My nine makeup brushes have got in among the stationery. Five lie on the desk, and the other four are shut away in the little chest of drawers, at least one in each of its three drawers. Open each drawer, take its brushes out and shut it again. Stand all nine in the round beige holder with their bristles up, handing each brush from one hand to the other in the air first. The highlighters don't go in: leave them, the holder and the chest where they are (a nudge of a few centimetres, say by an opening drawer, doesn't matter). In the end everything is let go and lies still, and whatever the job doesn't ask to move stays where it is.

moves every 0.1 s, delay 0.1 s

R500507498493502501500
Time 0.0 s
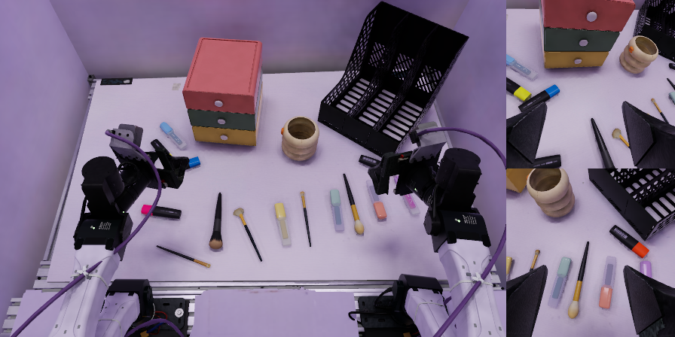C558 R571686367469536588595511529083 L448678372539516590590473466082

R501514497486504501500
R499523496475505501491
R496526495468505500491
R494530494459505497483
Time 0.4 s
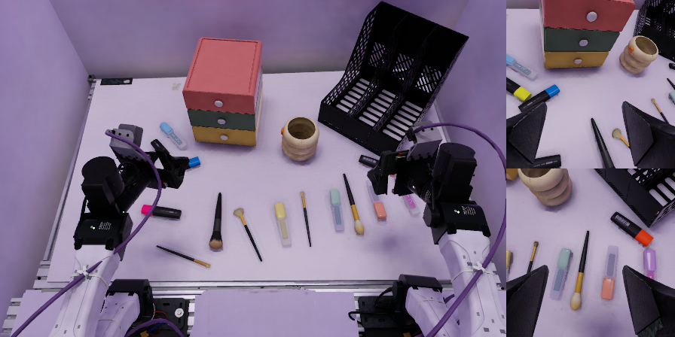C558 R570690367471548583596516525078 L448678372539516590590473466082

R493535491451506494489
R492537490446506489482
R493537488445505484489
R494534489449503480484
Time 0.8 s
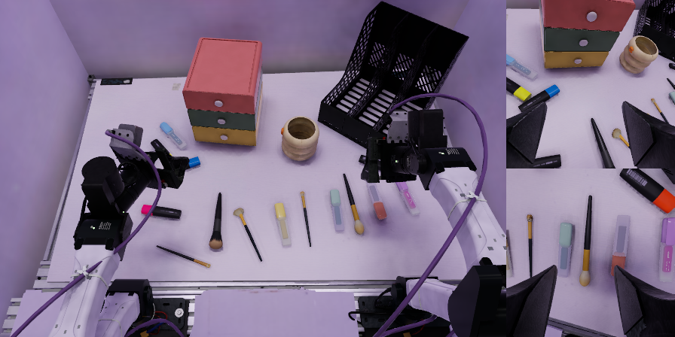C558 R567701370476582552597519515058 L448678372539516590590473466082

R495531490452502478490
R496530492461501479488
R496528495469500481494
R498525494480500486494
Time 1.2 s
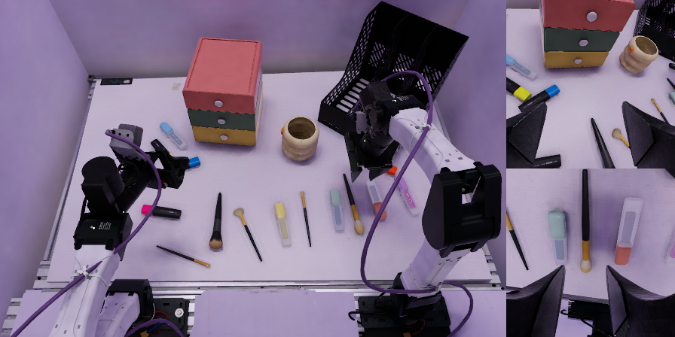C558 R562712374492599512599507510042 L448678372539516590590473466082

R499520495487500491500
R501514493493500494500
R502510492495500496500
R501505492497500497500
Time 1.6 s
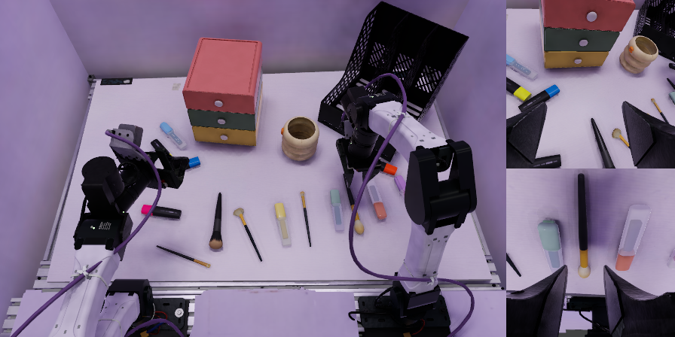C558 R561720375499600500599501511038 L448678372539516590590473466082

R500504492497500498500
R499503494498500499500
R498501497499500500500
R498500496
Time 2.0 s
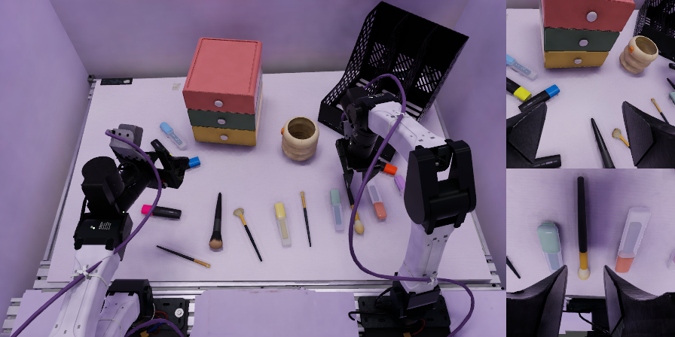C558 R561721375500600500599500511038 L448678372539516590590473466082

R498500495
R499500494
R499500493
R499500493497500499500
R499500493497500499500
R499500493497500499500
R499500493497500499500
R499500493497500499500
R499500493497500499500
R499500493497500499500
R499500493497500499500
R500500493497500499500
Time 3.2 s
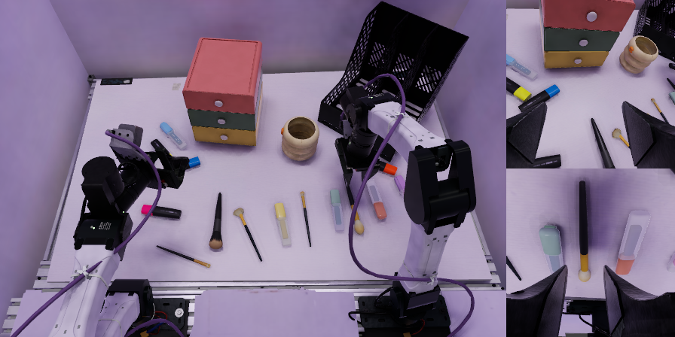C558 R560721376499600501599500511038 L448678372539516590590473466082

R501500494
R502500496
R502500497
R501500498
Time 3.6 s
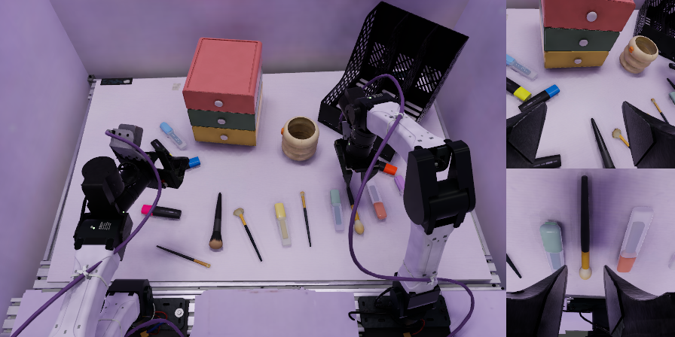C558 R560721375500600500599500512038 L448678372539516590590473466082

R501500498
R501500498
R501500498
R501500498
R501500498
R501500498
R501500498
R501500499
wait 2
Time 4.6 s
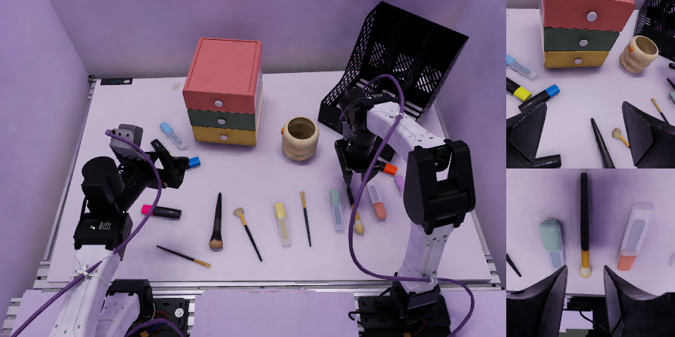C558 R560720374500600499599500511038 L448678372539516590590473466082

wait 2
R500506503501500500500
R499510505502501500500
R498520505
R497528505503501501500
R498532504
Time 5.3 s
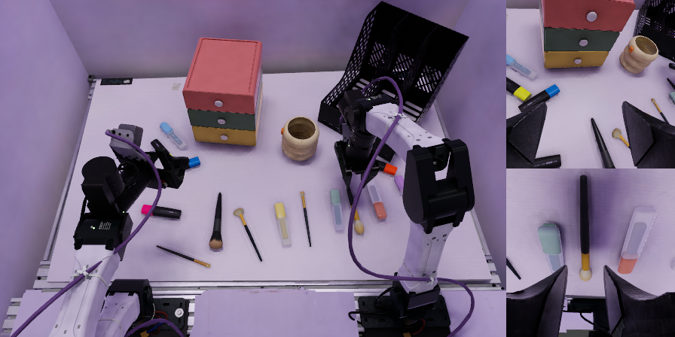C558 R560723374500600498599500511038 L448678372539516590590473466082

R498532504503500501500
R498526506504500501500
R498521507503500501500
R497517507503500501500
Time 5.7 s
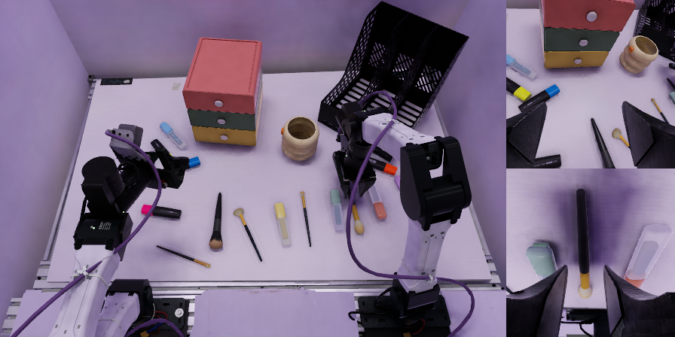C558 R560732372500600497599500510038 L448678372539516590590473466082

R498515506503500501500
R498515504
R499514503
R499514501
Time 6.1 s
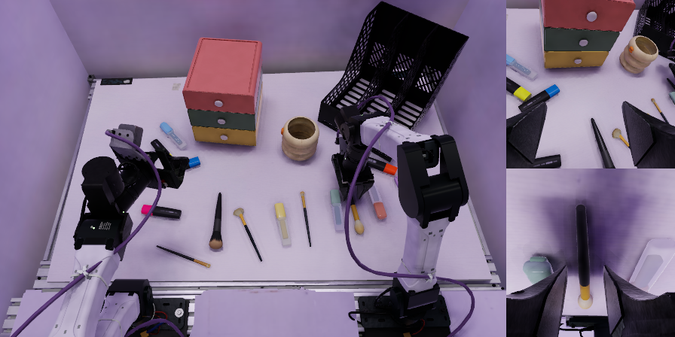C558 R560735373500600498599500510038 L448678372539516590590473466082

R499515500501500500500
R499515500501500500462
R499515500500500500462
R499515500500500501475
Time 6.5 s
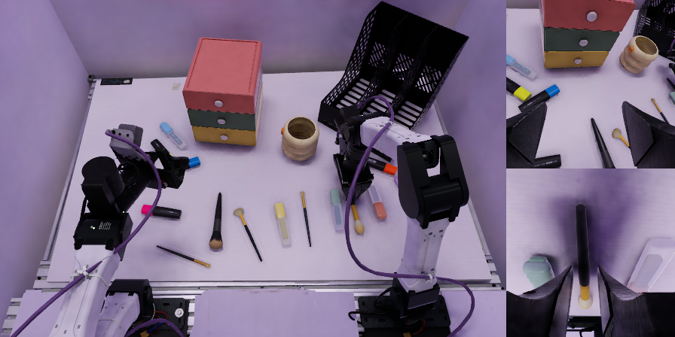C558 R560735373501600498599499510019 L448678372539517590590473466082

R498515500500500501489
R498515500500500501489
R498514500500500501489
R498514500
R497514501
R497514500
R497514500
R498503498
R499493496499500501490
R499481494 L505496498506504503500
R498470493498500502490 L510493497513508506500
R492455492497503506490 L518491492522513511492
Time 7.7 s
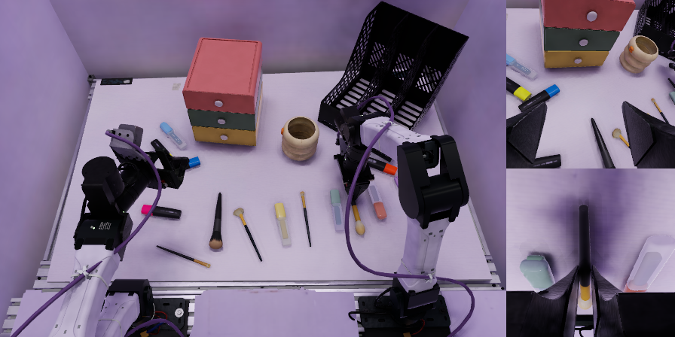C558 R561734372502600496599498510012 L449679372540517590590474465082

R486442493498507510490 L526487489531517515492
R477435492496515516490 L539483483538522516486
R471433489494523521490 L548481480542525516492
R463437488489532528490 L558484479538528512487
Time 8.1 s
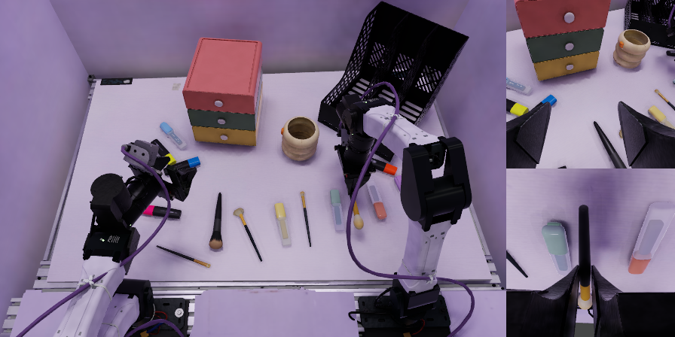C558 R557722371495600493600505504012 L456681368552504585585492448070

R458441487484539533490 L565487479534529508492
R454445486477544537490 L574485482527530503489
R451446486473546539490 L580484484521530500494
R449444489471545540490 L582483486516528498491
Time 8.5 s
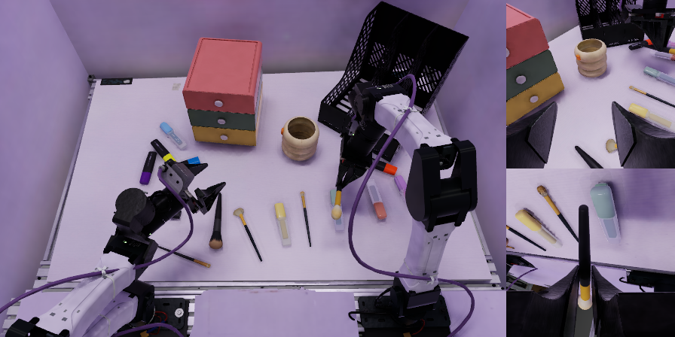C558 R547710369466593484591527468012 L477684362577493564564512424057

R449443493469543541490 L581481487514526497495
R451443492466538541490 L573473494513519495493
R454443494465533540490 L566468499513514493500
R460449495469526535490 L551470503510509494500
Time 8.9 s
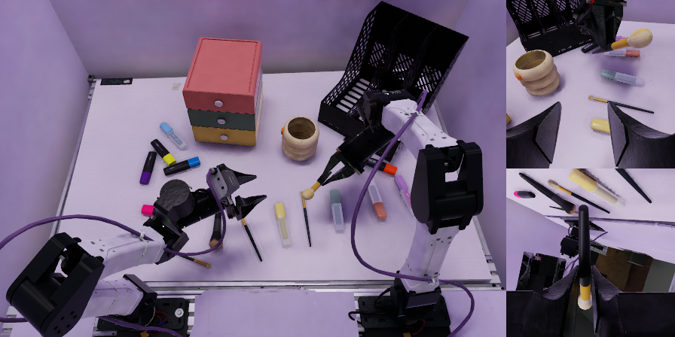C558 R534701365433571478559533427012 L502690357591496540540514410049

R466454495473520531490 L540474505508505495500
R475463496481513524490 L526476506507502496500
R481470495488507518490 L518478505506501496500
R488474498495504513490 L511481505505500497500
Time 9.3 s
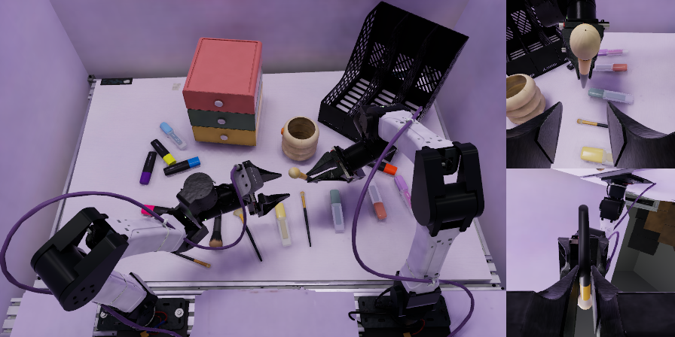C558 R526695363416548475538519409012 L513688357594494532533515407048

R493478499499503510490 L507482505505499497500
R497489500500502506490 L506483504505500497500
R498498500501501503490 L505485503504500497500
R499498500502501503490 L505485503504500497500
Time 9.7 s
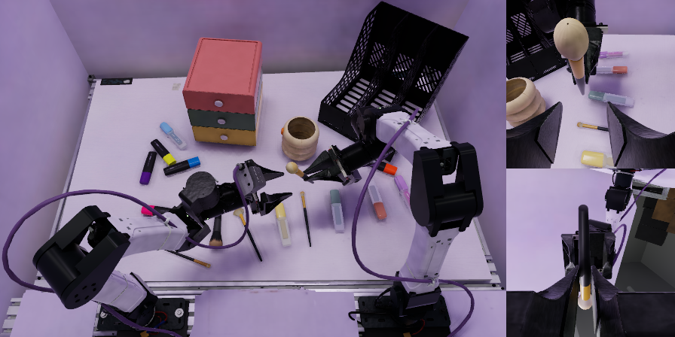C558 R524693363414544475535516408012 L514688357594493532533516407048

R499497500502501503490 L505485503504500497500
R499496500502501503490 L505485503504500497500
R499495499501501503490 L505485503504500497500
R499495499501500503490 L505485503504500497500
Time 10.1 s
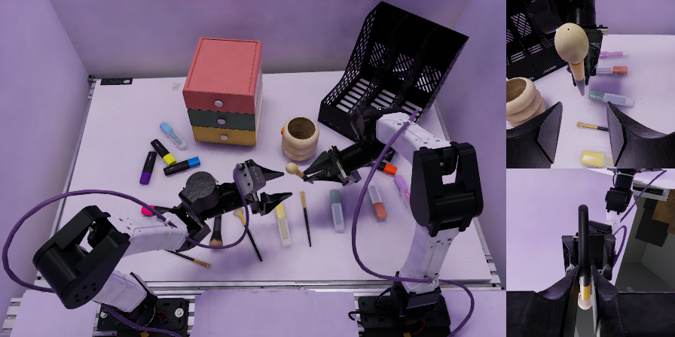C558 R524694363414545475535517408012 L514688357594493532533516407048

R499495499501500503490 L504486503504500497500
R499494499501500503490 L503489502503500498500
R499494499501500503490 L501494502
R499494499501500503490 L501497501
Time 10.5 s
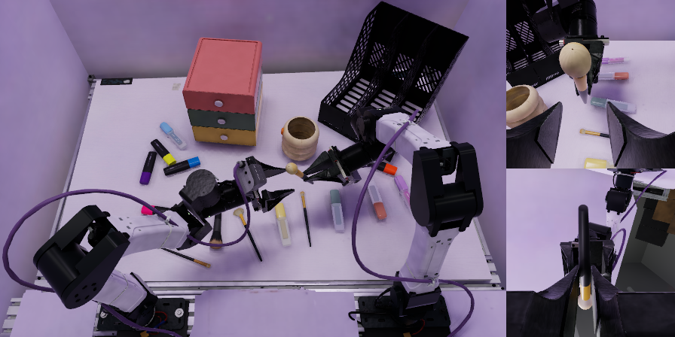C558 R524694363414545475535517408012 L515685358594490532533517407048

R499494499501500503490 L501497501
R499494499501500503490 L500498501
R499494499501500503490 L501498501
R499494499501500503490 L500498501
R499494499501501503490 L500498501
R499495499501500503490 L500498501
R499495499501500503490 L500498501
R499495499501500503490 L500498501
R499495499501500503490 L500498501
R499495499501500503490
R499495499501500503490
R499495499501500503490
R499496499
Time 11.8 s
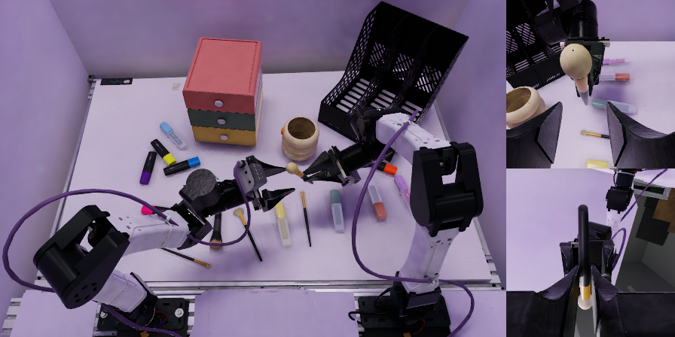C558 R524694363413543475535517408012 L516684358594490532533518407048

R500497499
R500498499
hold
hold
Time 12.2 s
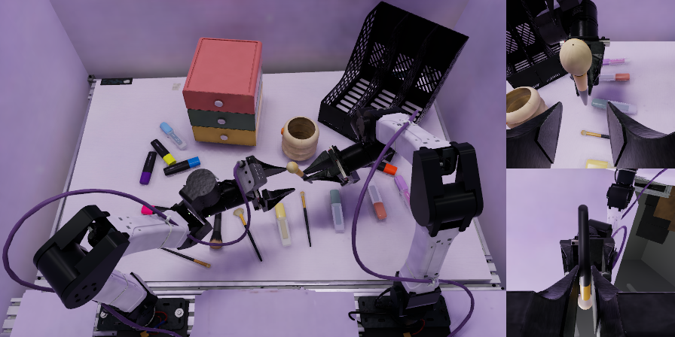C558 R524693363413542475534518408012 L516684358594490532533518407048

hold
L503500502
L505500504499499501500
L511498506
L514496507
L517498505
L517501504498499502500
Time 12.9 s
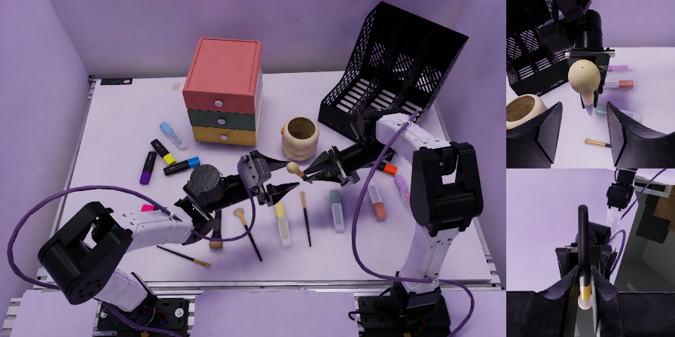C558 R524693363413542475534518408012 L519680360594487532534519408048

L514504502497500502500
L510505501497500502500
L505507501497500503500
L503506500498500502500
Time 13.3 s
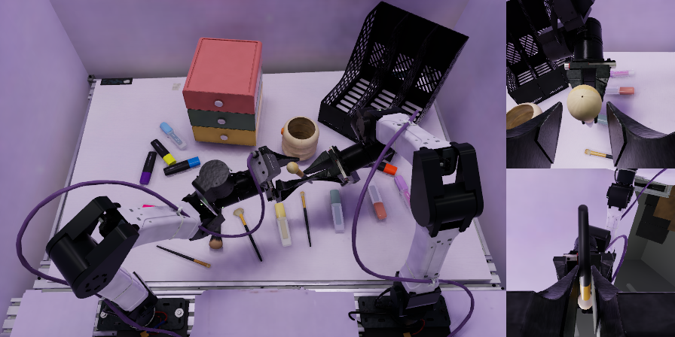C558 R524693363413542476534518408012 L523679361594487532534519408048

L502507498498500502460
L502507498498500502460
L501506498498500502465
L499505501498499502488
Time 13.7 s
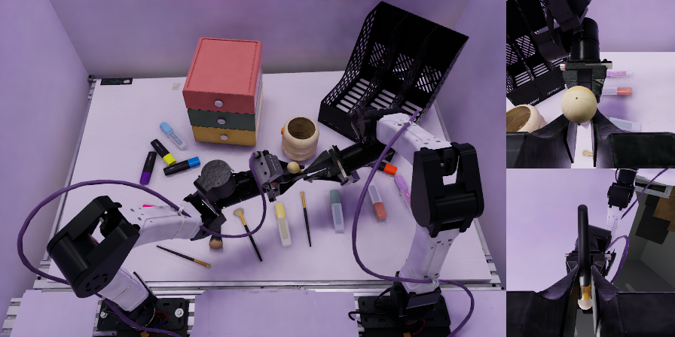C558 R524693363412542476534519408012 L524679360594487531533519407013

L499505502498499502489
L499505502498499502489
R500501500500500499522 L499505501
R500501500500500499522 L499505501
R500501500500500499520 L499505501
